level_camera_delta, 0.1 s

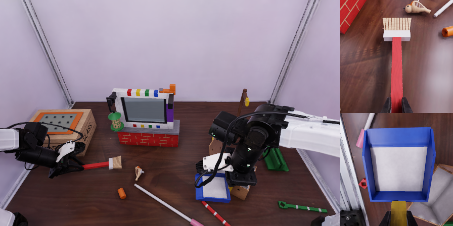R 171 515 311, -9 99 7, 6 -6 100, 20. L -339 604 424, 67 72 20, 24 4 -97, 14. Camera 663, -1 64 77, 100 1 0

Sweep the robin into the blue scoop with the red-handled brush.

R446515505500491500480 L510503494493518503486
